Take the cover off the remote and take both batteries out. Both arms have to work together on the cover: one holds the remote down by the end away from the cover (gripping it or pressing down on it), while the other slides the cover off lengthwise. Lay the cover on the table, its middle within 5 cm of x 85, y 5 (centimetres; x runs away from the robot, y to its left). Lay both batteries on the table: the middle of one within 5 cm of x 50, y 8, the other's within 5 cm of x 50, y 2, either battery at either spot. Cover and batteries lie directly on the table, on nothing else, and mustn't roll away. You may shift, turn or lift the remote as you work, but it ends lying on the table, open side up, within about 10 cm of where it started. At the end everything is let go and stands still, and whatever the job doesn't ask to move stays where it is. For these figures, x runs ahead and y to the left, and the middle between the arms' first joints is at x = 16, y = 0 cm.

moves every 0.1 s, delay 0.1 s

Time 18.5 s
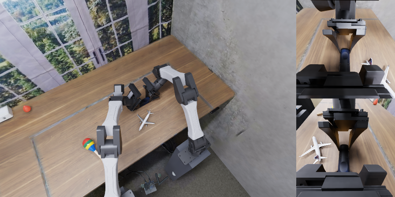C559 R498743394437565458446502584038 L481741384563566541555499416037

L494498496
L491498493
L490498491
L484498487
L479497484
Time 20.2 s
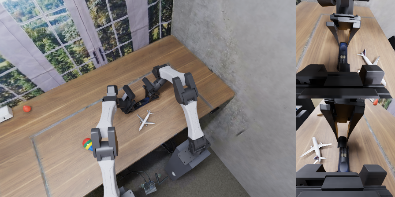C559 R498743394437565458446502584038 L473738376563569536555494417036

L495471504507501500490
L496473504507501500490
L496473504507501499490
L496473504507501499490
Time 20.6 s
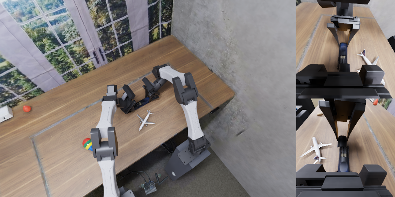C559 R498743394437565458446502584038 L473737376563569536555494416036

L496476504506501499490
L498483502504501499490
L501494501
L503503498
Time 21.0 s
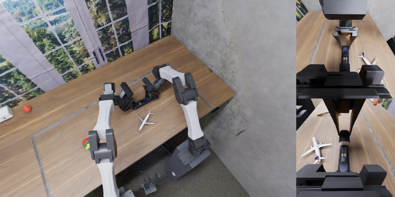C559 R498743394437565458446502584038 L471729378563566541555500416036

L503506498
L502506498
L502506499
L502506499
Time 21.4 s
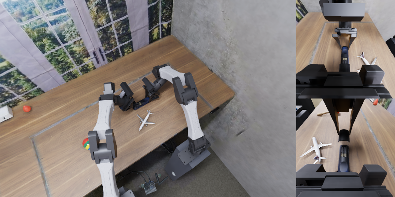C559 R498743394437565458446502584038 L471729377564566540554499416036

L501506500
L501506500
L501505500
L501505500
L500505500
L492498504500494500490
L484491507501488500490
L478483512501483499490
L469477516503478500490
L459471520505475501490
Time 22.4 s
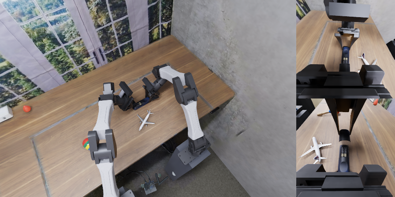C559 R498743394437565458446502584038 L470729378562566543560496420036

L452467524507473502490
L460468521507478502490
L464471520507478502490
L467473520508477503490
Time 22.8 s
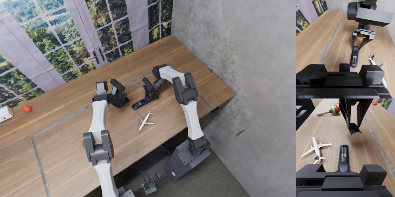C559 R498743394437565458446502584038 L459726382553566554575495434036

L465472523509474503490
L459472523509472503490
L452475524509469502490
L447479524508467502490
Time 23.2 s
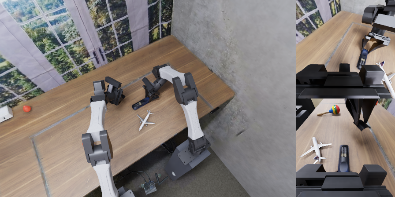C559 R498743394437565458446502584038 L452724387540565564586497450036

L446482524508466501490
L447486524508466501490
L449490525508467501490
L451494525508468501490
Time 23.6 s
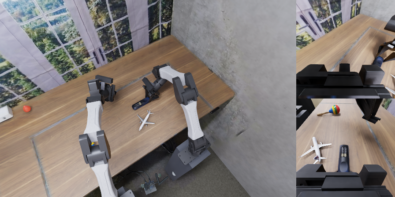C559 R498743394437565458446502584038 L439722391520564575597499475036

L449503526507470501490
L447515525506473501490
L452519520504477500490
L453525517504478500490
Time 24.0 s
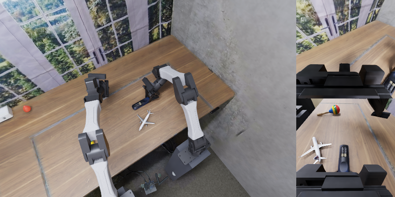C559 R498743394437565458446502584038 L428722397502560580600500498036

L454526517504478500490
L459520517505480501490
L463519517506481501490
L467518514505482501490
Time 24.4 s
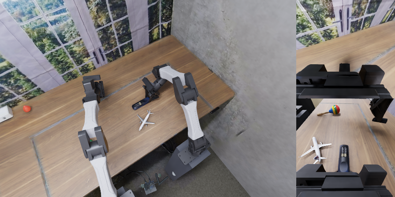C559 R498743394437565458446502584038 L417731400489561579599499514036

L469515513506484502490
L473512511505486502490
L477512509505489501490
L480510509505491501490
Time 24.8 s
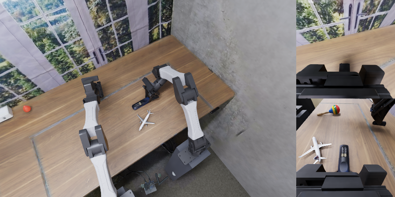C559 R498743394437565458446502584038 L413736403481560578597499524036

L482509508505493501490
L484510507504493502490
L485510507504494502490
L485510507504494502490
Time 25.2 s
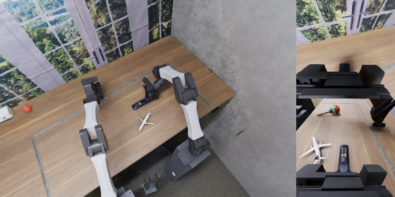C559 R498743394437565458446502584038 L411739404479559578596499526036

L486510507504495501490
L486507506504495501490
L486504505504495501490
L487502505504495501490
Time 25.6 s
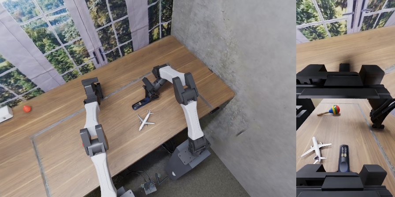C559 R498743394437565458446502584038 L411741404479559578596499527036

L487502505504495501490
L489502504503495501490
L493502501502496501490
L496503500
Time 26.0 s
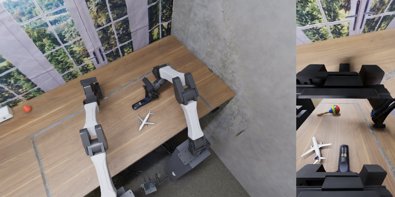C559 R498743394437565458446502584038 L408741405476557579595499530036

L499503499
L501505498
L502506497
L502506497
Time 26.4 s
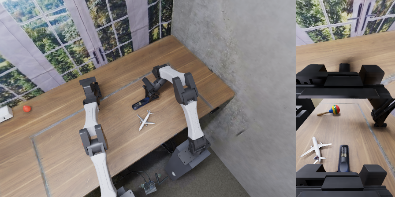C559 R498743394437565458446502584038 L407740406474555579595499532036

L503506497
L503506497
L502505498
L502503498
L502503498
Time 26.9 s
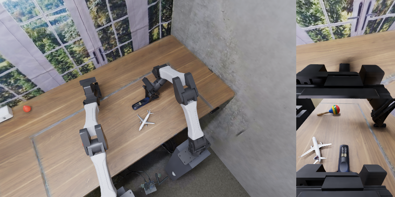C559 R498743394437565458446502584038 L407741406474555579595499532036

L502503498498501500519
L502502498498501500519
L504490493498501500515
L506477488
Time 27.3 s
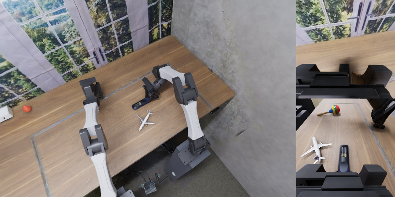C559 R498743394437565458446502584038 L407742406474555579595499532056

L512464486498505500500
L518449486500509501500
L527440488500516502500
L534431492502522502500
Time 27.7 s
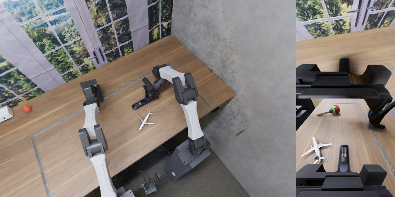C559 R498743394437565458446502584038 L409743400476561576595500530055

L541429495504526502500
L549434493504527502500
L547446492503524502500
L546456492502526502494
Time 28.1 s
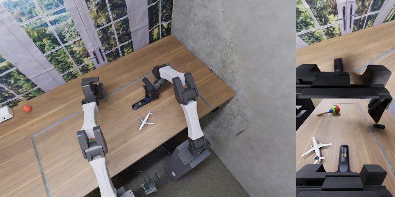C559 R498743394437565458446502584038 L417731398490561579599500512055

L543463491501527502494
L544466488500529502494
L547465485501531502500
L551463484502532501493
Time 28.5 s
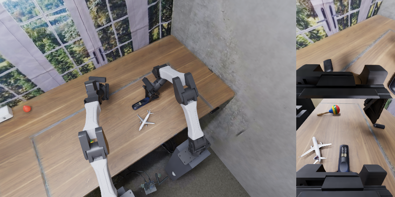C559 R498743394437565458446502584038 L428730396508563577599500490044

L556461484503533501500
L556461485503532501493
L554464485503532501494
L549466485503531501494
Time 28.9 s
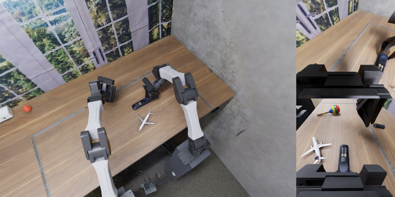C559 R498743394437565458446502584038 L442730392528566570593499463034

L544464487504529501500
L545466490506527501500
L548473490506525500500
L549480487504523500500
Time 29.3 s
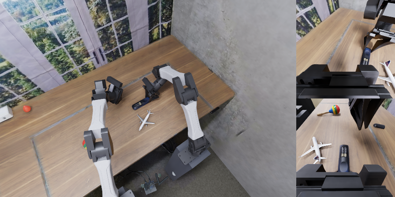C559 R498743394437565458446502584038 L455729389544567560581498442029

L550486486504523500500
L548491485503523500500
L541493486502521499500
L535497488502518499500
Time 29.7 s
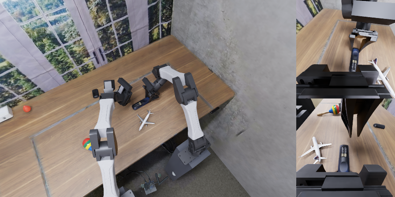C559 R498743394437565458446502584038 L469730386555567550568499427029

L530500491501516499500
L524501494501513499500
L520505497501509499500
L518502500502507498500
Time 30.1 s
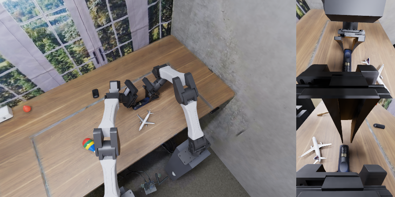C559 R498743394437565458446502584038 L476733383560568542558498419029

L515499503503505498500
L513497504503504498500
L512500505503504498500
L511501506504503498500
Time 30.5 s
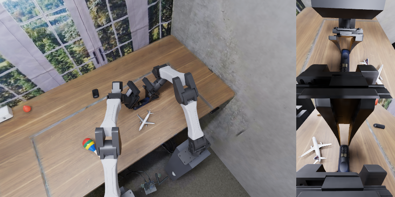C559 R498743394437565458446502584038 L479735382561568540557497418029

L512501507504503498500
L512501509505503498500
L511499509505503498500
L509497508504503498500
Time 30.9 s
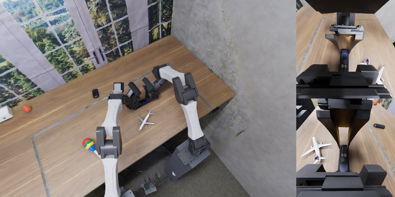C559 R498743394437565458446502584038 L480737382561568539556497417029

L508496507504502498500
L507494507504502498500
L507492507504502498500
L507492507504502498500
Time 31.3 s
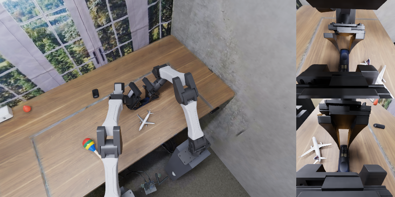C559 R498743394437565458446502584038 L481738383562568539556497417029

L507492506504502498500
L506493505503502498500
L503494504503501499500
L501495504
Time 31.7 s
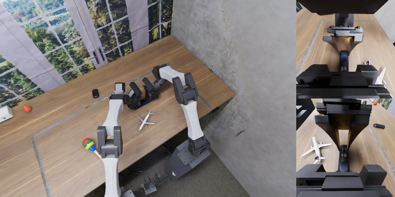C559 R498743394437565458446502584038 L482738383563567539554498416029

L500496503
L499496502
L499497501
L499497501
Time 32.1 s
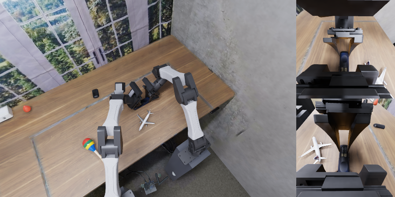C559 R498743394437565458446502584038 L482737384563566540554499416029

L499497501
L499497501
L499498500
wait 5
L500503500
L500508500
L500513500
L500518499
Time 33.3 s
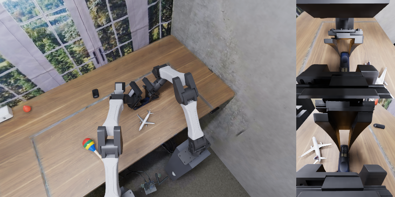C559 R498743394437565458446502584038 L482737385563566541554500416029

L500523496
L500528494496499500500
L500526494496499500500
L500522494496499500500
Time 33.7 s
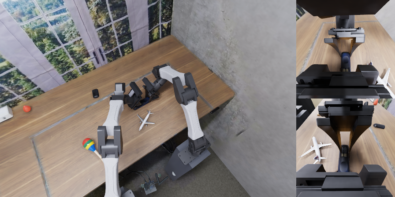C559 R498743394437565458446502584038 L482738386563565543554502416029

L500521493496500500500
L500521492495500500500
L500521492497500501493
L501520492498499502493
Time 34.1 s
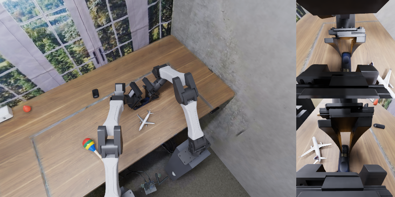C559 R498743394437565458446502584038 L482739386564564543554503416028

L500518492500499503493
L498516494501499506500
L498517493499499506488
L498517494497498506489
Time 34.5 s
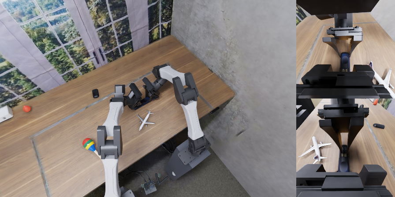C559 R498743394437565458446502584038 L483739386566561544553504416015

L497517495497498507493
R499500498 L494517496497497507500
R499500498 L494517495497498507500
R499500497 L493517496497497507500
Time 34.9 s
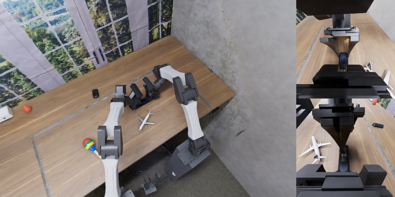C559 R498743395437566459447502585038 L485739385566561544553504415000

R499500497 L493517495497497506500
R499500497 L493517495497497506500
R499500498 L494516495499497508500
R499500498 L494516495501497509500
R499500497 L494515495502497510500
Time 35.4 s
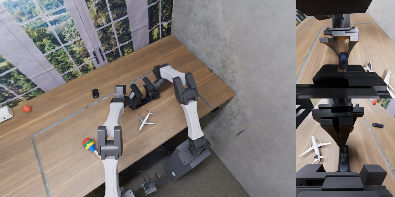C559 R498743395437566459447502585038 L485739385566560545553506415000

R499500498 L494515495502497510500
R499500498 L494514495504497511500
R499500498 L495513495506497512500
R499500498 L495513495506497513500
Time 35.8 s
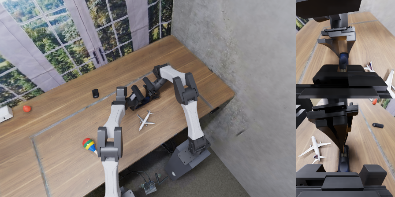C559 R498743395437566459447502585038 L485739385563560550553514416000

R499500498 L495513495505497512500
R499500498 L495513495502498510500
R499500498 L495513495500498508500
R499500498 L495506495498498506500
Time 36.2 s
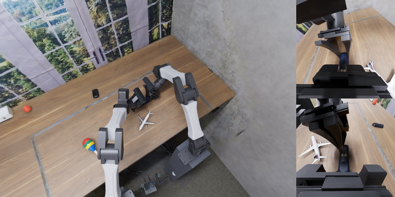C559 R498743395437566459447502585038 L485739385559560555553523418000

R500500498 L495500495498498506500
R500500498 L495494494498498506500
R499500498 L494488494498498506500
R500500498 L490479491498498505500
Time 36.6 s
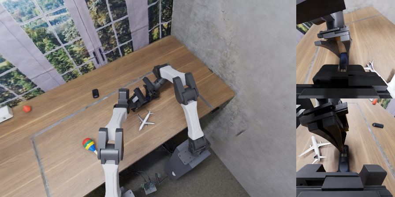C559 R498743395437566459447502585038 L485739385558560555553524418000

L486470489498499504500
L487471489498499504500
L490472491499499503500
R503500503 L491471496
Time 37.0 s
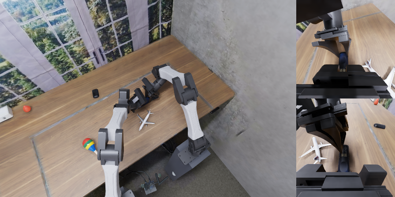C559 R497743393438566457445502584038 L484739383556564553552523418000

R503500504 L491471498
R503500504 L492471499502499502500
R502500503 L492471499502499502500
R501500502 L493472501503499501500
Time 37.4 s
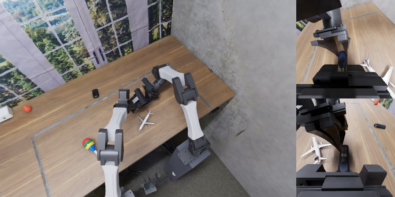C559 R497743393438566457445503584038 L484738381555566552552522417000

R501500502 L495475505504499500500
R501500502 L497483506504500500500
R501500502 L500494504
R501500502 L501503500
